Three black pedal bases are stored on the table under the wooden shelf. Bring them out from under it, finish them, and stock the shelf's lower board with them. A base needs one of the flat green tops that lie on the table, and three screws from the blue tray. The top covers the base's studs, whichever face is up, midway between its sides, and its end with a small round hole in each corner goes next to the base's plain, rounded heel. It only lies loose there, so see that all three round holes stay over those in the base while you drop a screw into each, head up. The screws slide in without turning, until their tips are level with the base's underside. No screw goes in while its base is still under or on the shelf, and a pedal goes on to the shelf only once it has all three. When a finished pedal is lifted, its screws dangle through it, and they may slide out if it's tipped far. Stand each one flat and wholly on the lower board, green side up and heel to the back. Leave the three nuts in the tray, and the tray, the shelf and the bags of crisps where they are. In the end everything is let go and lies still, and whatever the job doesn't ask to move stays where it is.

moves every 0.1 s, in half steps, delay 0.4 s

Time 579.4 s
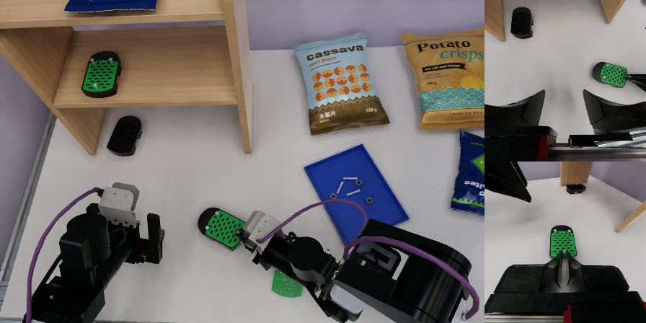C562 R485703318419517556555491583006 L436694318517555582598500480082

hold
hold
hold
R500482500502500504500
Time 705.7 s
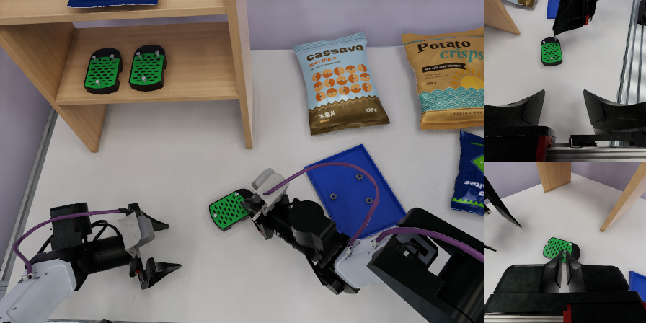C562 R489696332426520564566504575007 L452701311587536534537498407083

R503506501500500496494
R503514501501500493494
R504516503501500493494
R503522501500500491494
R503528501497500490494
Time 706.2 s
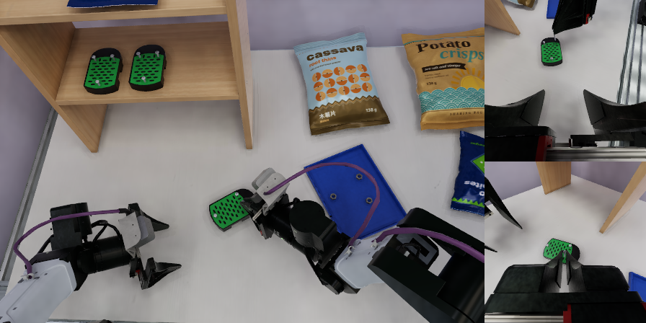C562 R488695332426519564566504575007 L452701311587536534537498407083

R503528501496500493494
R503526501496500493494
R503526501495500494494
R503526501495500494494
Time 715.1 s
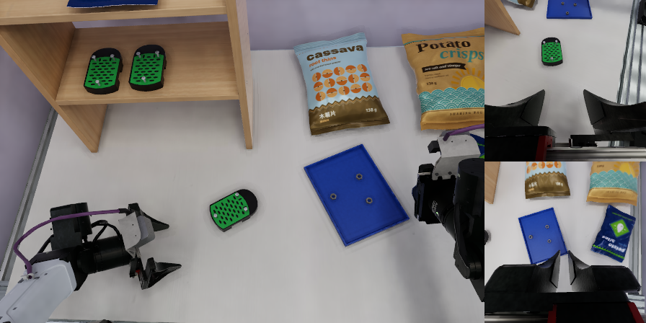C562 R573680328495559580600499507017 L452701311587536534537498407083

L536472532503494496500
L553466550505490496500
L560466564504482494500
L551474568502478495500
L545486569502476495500
L535494567505476496500
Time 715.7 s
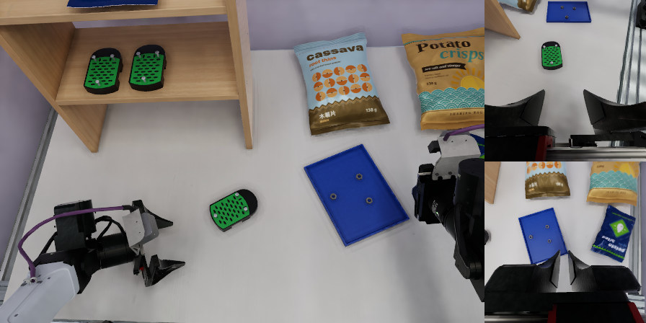C562 R573680328495559580600499507017 L455698312588534533536499407083

L531498563507478496500
L526496557512480497500
L517490548512482497500
L511494541512486497500
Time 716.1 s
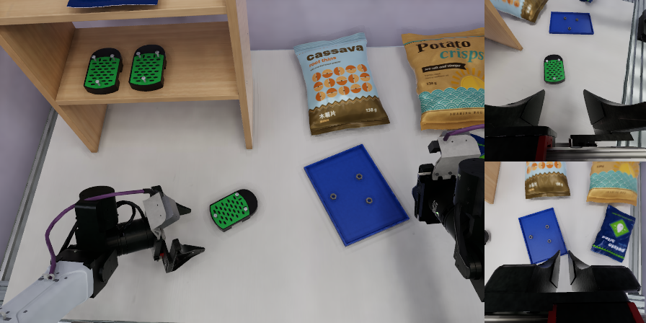C562 R573680328495559580600499507017 L465696318587533535538496408083

L507498532512488497500
L505504529510490497500
L507506523511492499500
L506506522511492499500
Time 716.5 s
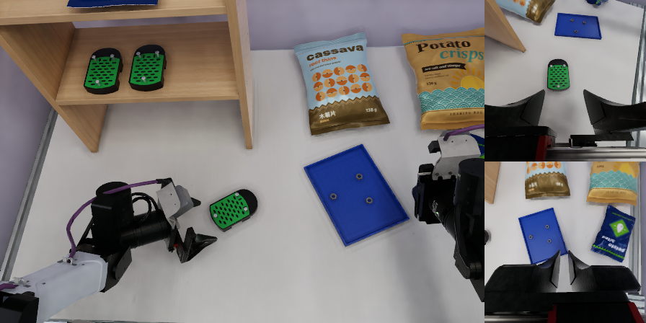C562 R573680328495559580600499507017 L469698324586533540544495410083

L507506519509492500500
L503502516509492500500
L501496515509494500500
L497494513509494500500
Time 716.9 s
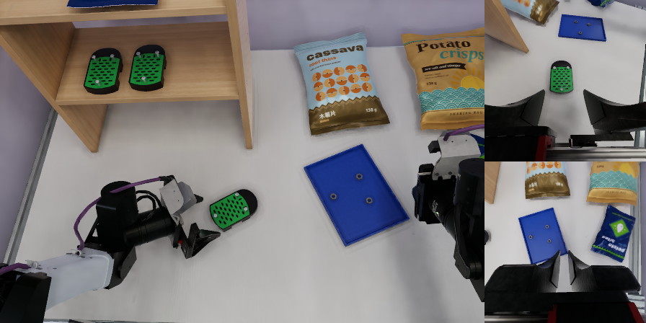C562 R573680328495559580600499507017 L470700326585531542546496411083

L498496510507494501500
L497498508506494499500
L497498508504494500500
L498498505504496500500
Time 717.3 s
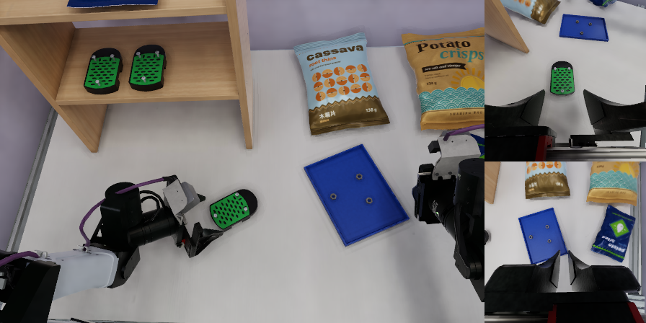C562 R573680328495559580600499507017 L471701327585531543546496412083

L499496507
L500496504
hold
hold
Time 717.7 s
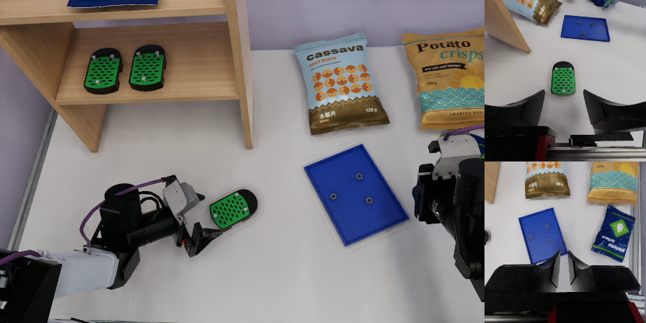C562 R573680328495559580600499507017 L471701328584530545548498412083

hold
hold
L518510505
L532518511
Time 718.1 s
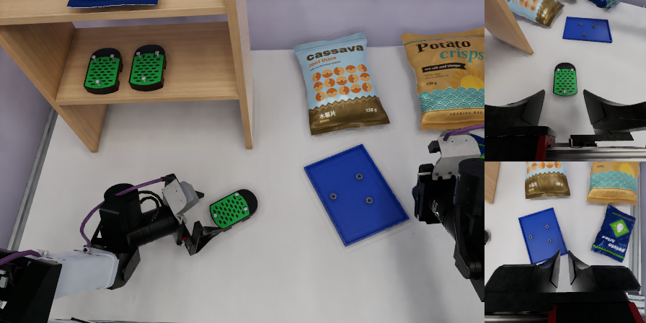C562 R573680328495559580600499507017 L471700329584529546549499413083

L537520515
L527516523
L519502533510496497500
L515504531508496498500
L512504525505498497500
L510506520
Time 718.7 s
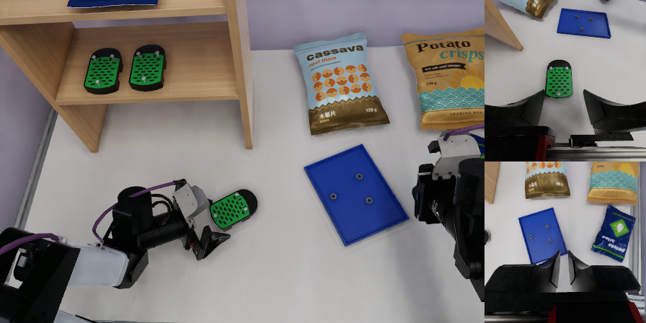C562 R573680328495560580600499507017 L475706327584533543547496412083

L508502521507500496500
L508500521507500496500
L508500521510500497500
L506498517505500497500
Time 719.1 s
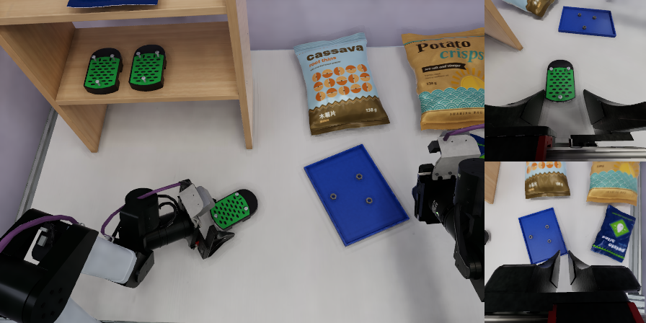C562 R573680328495560580600499507017 L476709328583532545548497412084

L505498515
L503498512
L503498512
L503498512
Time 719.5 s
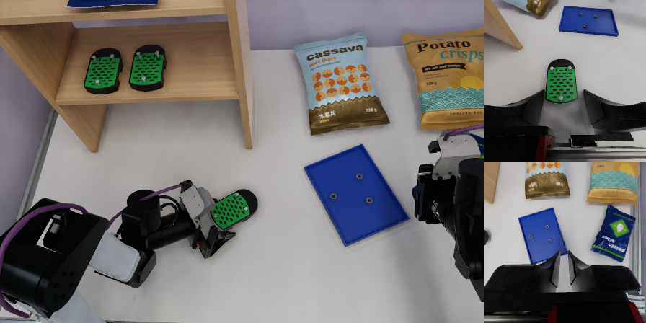C562 R573680328495560580600499507017 L476710329584531545548498412084

L503498512
L503498510
L502498508
L500498504
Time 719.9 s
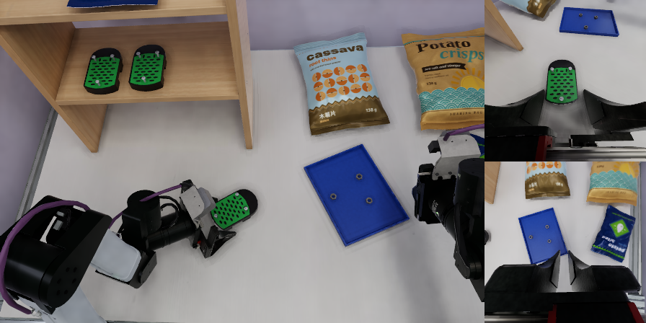C562 R573680328495559580600499507017 L477710330584530546548499412084

hold
hold
hold
hold
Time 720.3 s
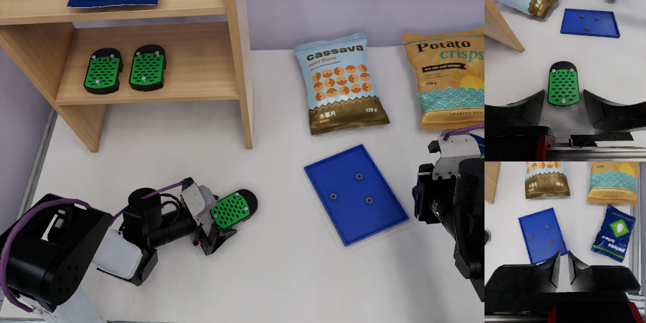C562 R573680328495559580600499507017 L477710331584529546548499412084

hold
L500498500502500499460
L500498500502500499460
L500498500502500499460
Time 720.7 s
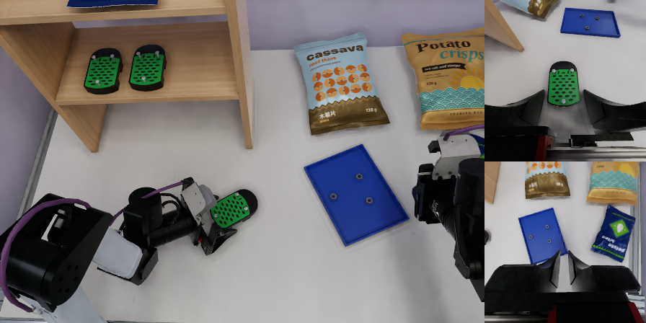C562 R573680328495559580600499507017 L477710331584530546548499412084

L501500497500500500460
L501500497500500500460
L499500498500500500460
L500482500
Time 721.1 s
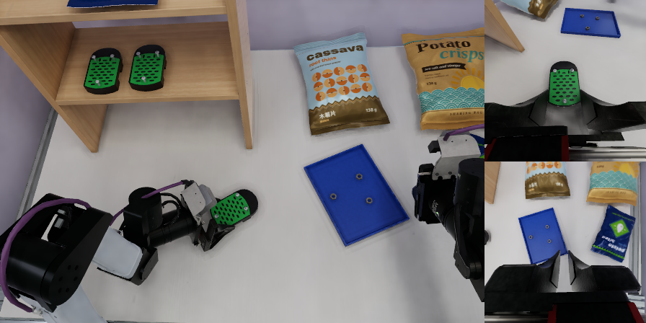C562 R573680328495559580600499507017 L477710331584530546548499412065

L500466500
L497428504502494499490
L494396510505488496490
L486388520505472493490
L479398530503460492490
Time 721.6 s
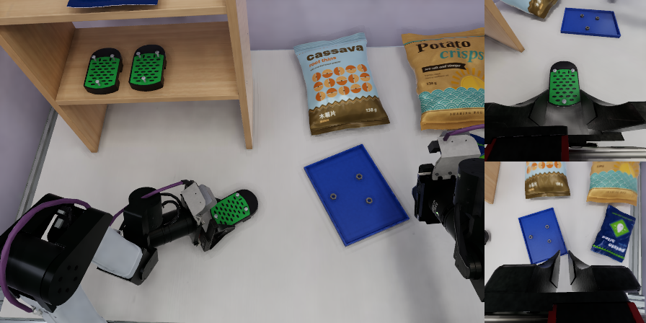C562 R573680328495559580600499507017 L477710331584530546548498412065

L475418535498450492490
L470424539497444490490
L467416545501440488490
L464406549507438488490
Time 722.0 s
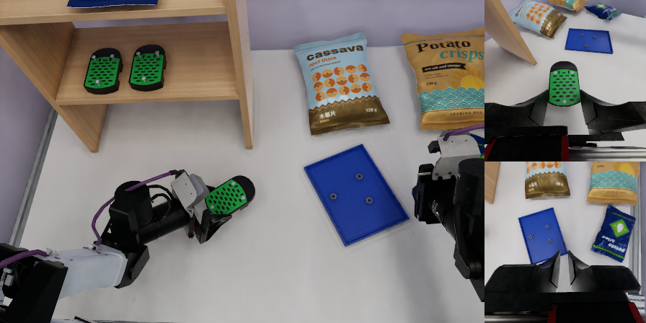C562 R573680328495559580600499507017 L476694332582524552553502416065

L461400552510436488490
L458398552513434489490
L456396551513434489490
L453394550515432490490
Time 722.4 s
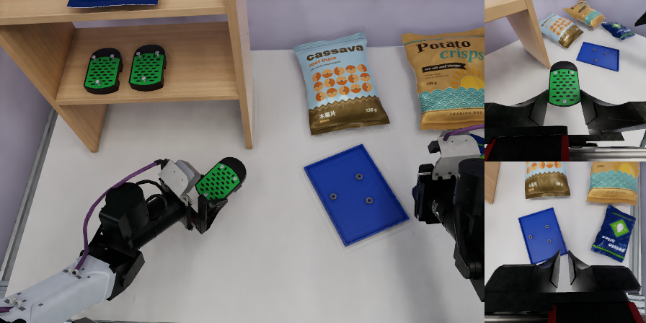C562 R573680328495559580600499507017 L473682335569520569571499429065

L451388551515432490490
L452382552518434491490
L458390550514446493490
L463402547513458494490
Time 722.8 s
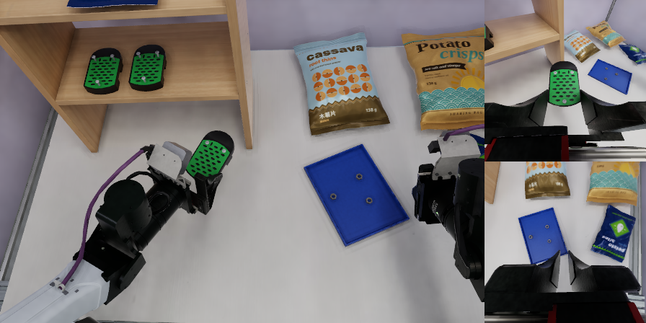C562 R573680328495559580600499507017 L470669341550514586586499450065

L473442531505472497490
L479472517502482499490
L484488508500488500490
L487488506502490499490
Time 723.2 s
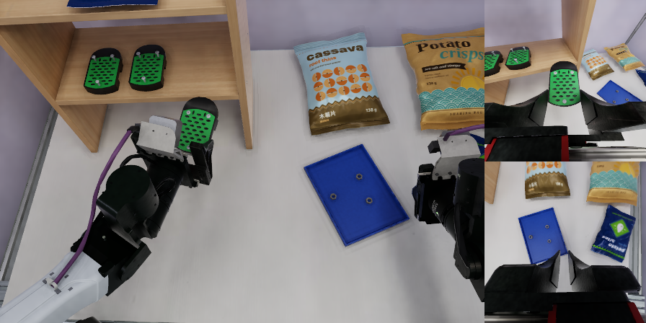C562 R573680328495559580600499507017 L467653347527505596596499473065

L492484506504492498490
L494480505505494497490
L495480504505494497490
L497480504505496497490
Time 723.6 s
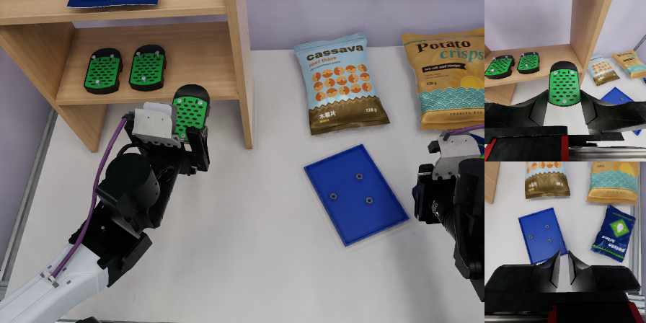C562 R573680328495559580600499507017 L465650350521505598598499479065

L499486503
L503492501
L504496498
L504496500
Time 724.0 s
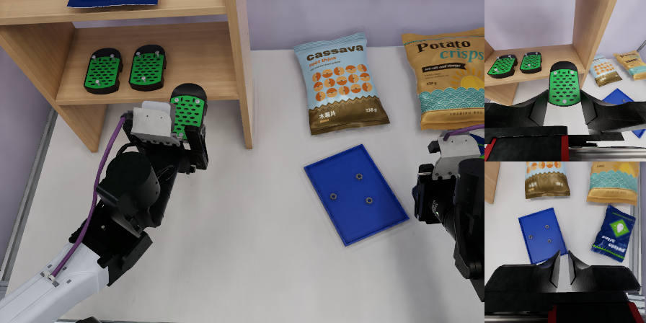C562 R573680328495559580600499507017 L463649350518505598598499482065

L503496501
L502498499
hold
hold
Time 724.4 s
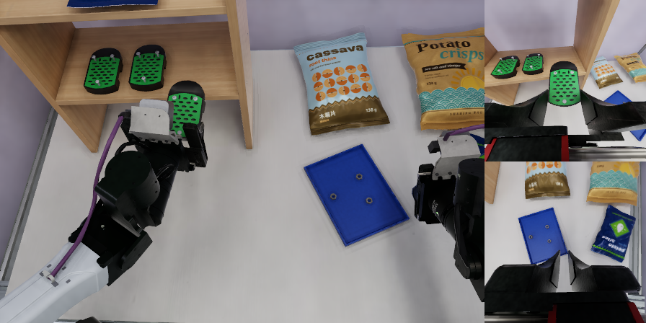C562 R573680328495559580600499507017 L463648350517504599599499483065

hold
hold
L503506523495500503490
L503510547491498504490
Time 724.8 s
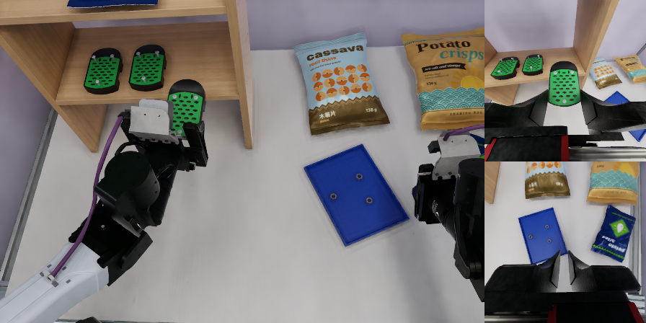C562 R573680328495559580600499507017 L463647350517503599599498483065

L504508576489494505490
L497510589487490506490
L491510564491492504490
L491508564493492504490
L492506566495490503490
L492502557495492503490
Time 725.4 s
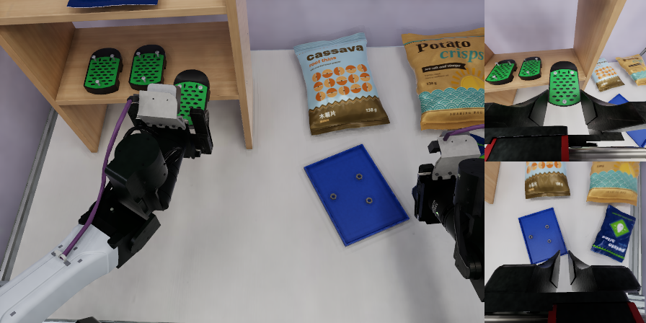C562 R573680328495559580600499507017 L465647358515505599599499485065

L491508558495492503490
L488510553495494503490
L489514559492492502490
L491522558490492503490
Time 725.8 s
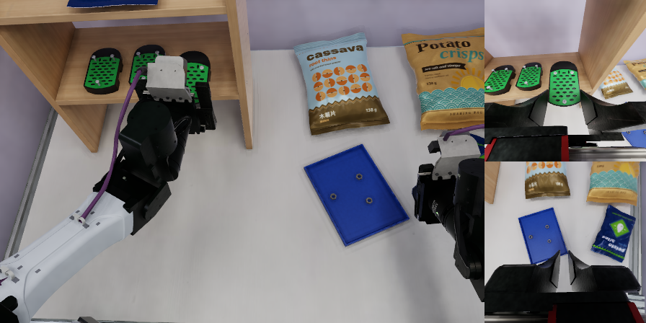C562 R573680328495559580600499507017 L466647369511508599599500489065

L491522536490496503490
L490532520483498502490
L488538512479498502490
L487532511480498501490
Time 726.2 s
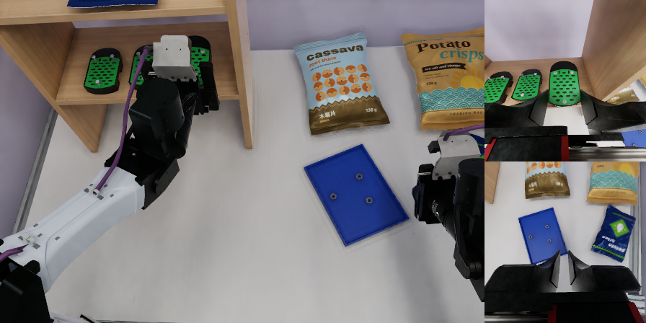C562 R573680328495559580600499507017 L466648378507508599600500493065

L489538505479498502490
L487544500476498501490
L488536499479498502490
L487534500477498503490
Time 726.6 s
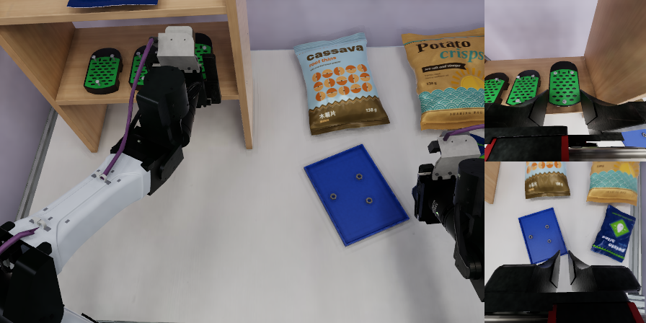C562 R573680328495559580600499507017 L466650382506513599600501494065

L487534500475498503490
L486522507479498502490
L485514510483498502490
L484512508487498502490
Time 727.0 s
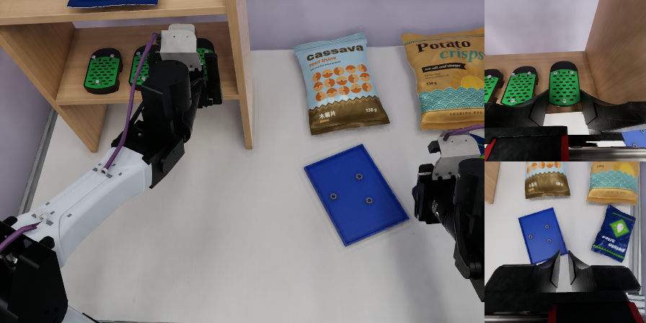C562 R573680328495559580600499507017 L466653382506520598600501494065

L486514503489498501490
L487518500491498500490
L488518499491498500490
L487516500492498502490
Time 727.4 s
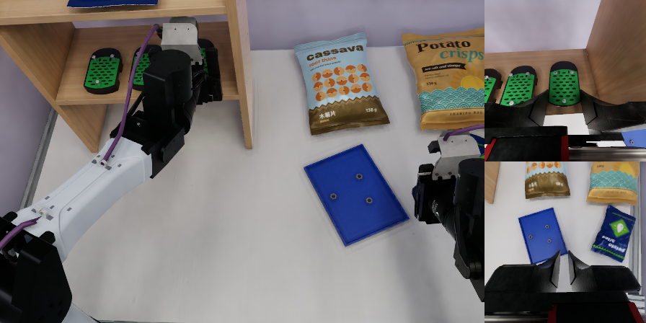C562 R573680328495559580600499507017 L466654383506526597600500494065

L487514500492498502490
L488512499494498501490
L493508499
L497504499
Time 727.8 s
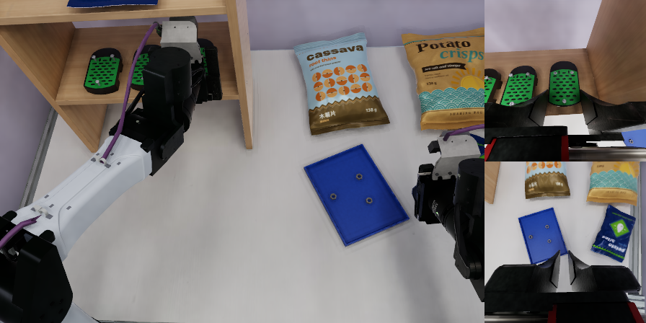C562 R573680328495560580600499507017 L466654383506527596600500494065

hold
hold
hold
hold
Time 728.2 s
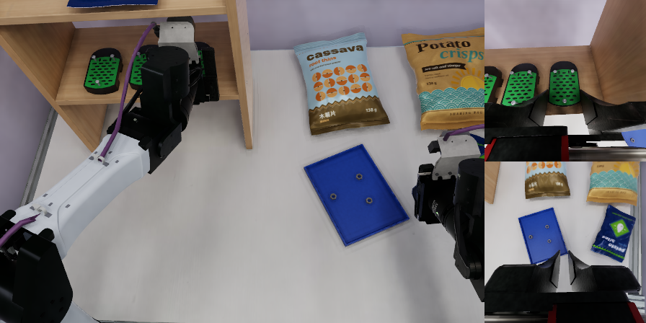C562 R573680328495560580600499507017 L465655383505530595600501495065

L501500502
L501502502
L500502500
L500500500
L500500500500500500514
L500500500500500500514
L500500500500500500514
hold
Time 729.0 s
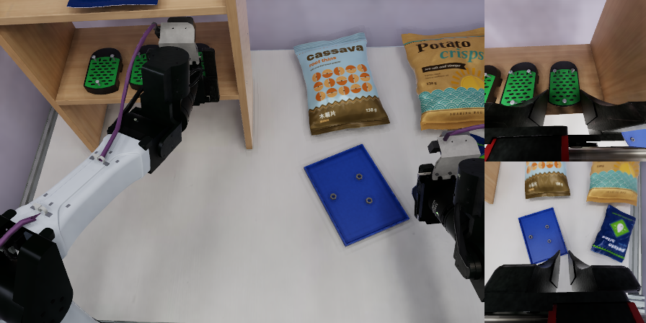C562 R573680328495560580600499507017 L465656383505530595600501495065

hold
hold
hold
L500492487502502499500
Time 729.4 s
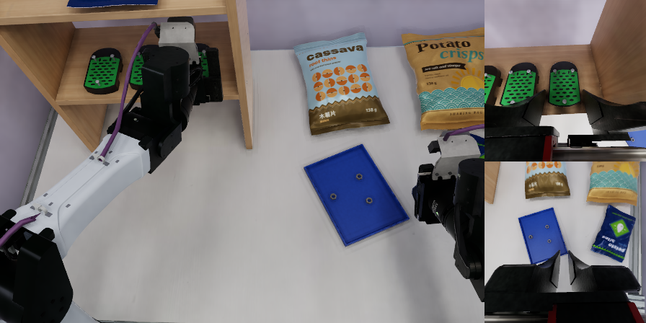C562 R573680328495560580600499507017 L465656383505530595600501495079

L498486474
L499484447504504498500
L497484421504508498500
L491488400504504500500
L492486397506500499500
L495492418
L486502427504490503500
L478508437502484504500
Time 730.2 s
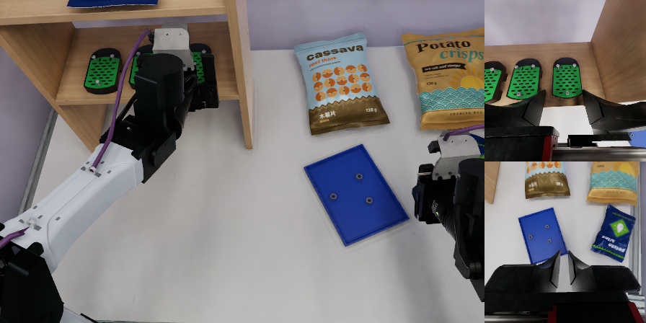C562 R573680328495560580600499507017 L463655378505530595600500494079

L475516436500482504500
L476512443502482504500
L477514453500484504500
L478518460498486505500
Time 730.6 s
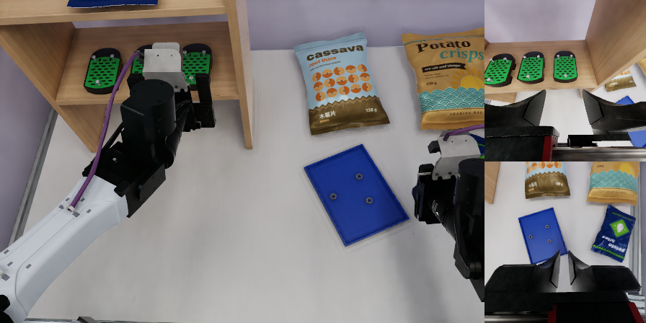C562 R573680328495560580600499507017 L462651366506526597600499494079

L480520463498488505500
L480524463496490506500
L482522464496490506500
L485520465496490506500
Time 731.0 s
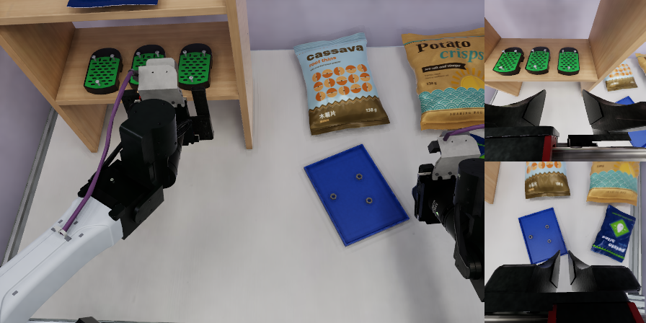C562 R573680328495560580600499507017 L461649359500523597600499500079

L485522465496490506500
L484526468494492505500
L485528474494494505500
L487528478492496506500
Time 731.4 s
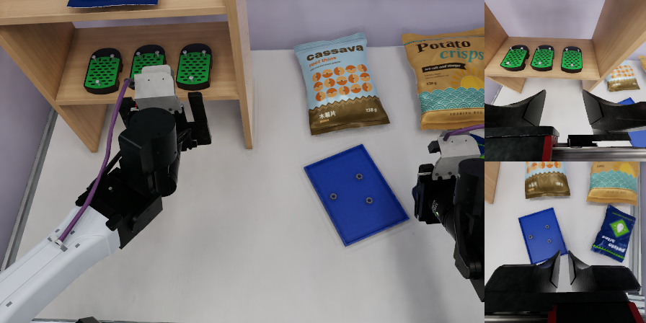C562 R573680328495560580600499507017 L459649357496521598600499504079

L490530480493498508500
L490530480493498508500
L490530480493498508500
L492524484495498507500
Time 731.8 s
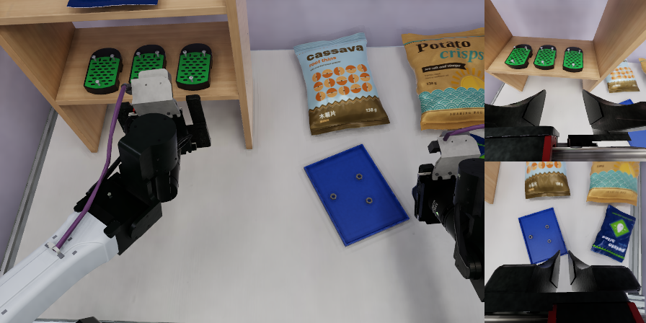C562 R573680328495560580600499507017 L459648355494520598600498507079

L496512491495498504500
L498506496
hold
hold
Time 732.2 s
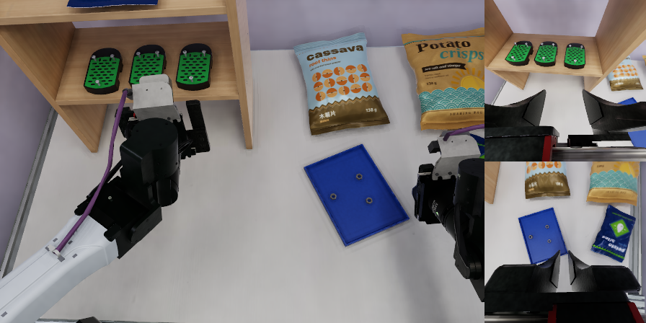C562 R573680328495560580600499507017 L458651353493522597600500507079

hold
hold
hold
hold
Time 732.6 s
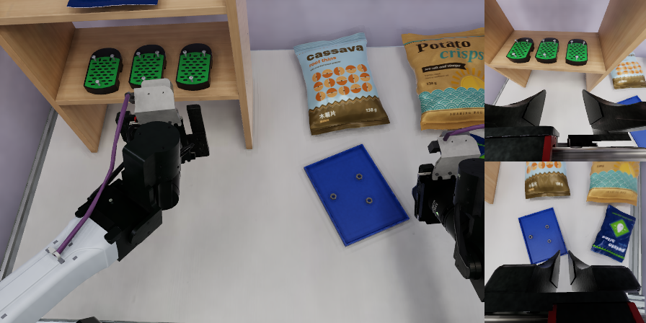C562 R573680328495560580600499507017 L457652352491523597600502508079

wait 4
R500500500500500500540
R500500500500500500540
R500500500500500500540
R500500500500500500533
R500500500500500500528
R500498500500500500514
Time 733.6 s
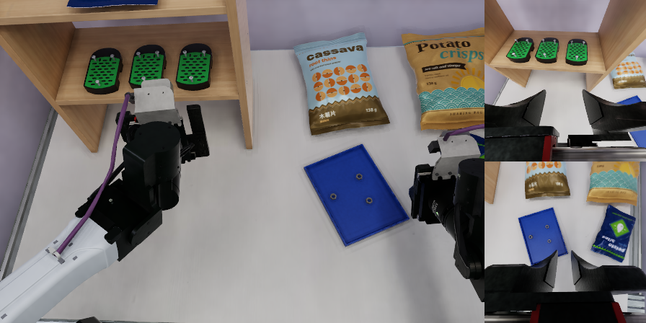C562 R573680328495560580600499507042 L457652352491523597600502508079

hold
hold
hold
hold
